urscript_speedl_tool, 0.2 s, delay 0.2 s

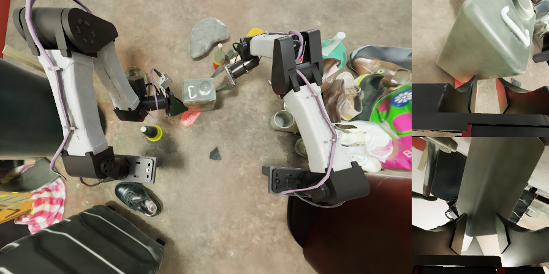R 14 591 299, -84 43 -33, 50 38 -78, 54. L -121 605 209, 87 40 29, 48 -52 -71, 35. Camera 741, -4 99 11, 100 4 0

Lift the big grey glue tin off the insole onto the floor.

speedl(in_tool([-0.002, 0.002, -0.012, 0.03, 0.06, -0.03]), a=5) # right
rq_move(103) # right
speedl(in_tool([0.002, 0.006, -0.002, -0.05, -0.02, 0.01]), a=5) # left
rq_move(156) # left
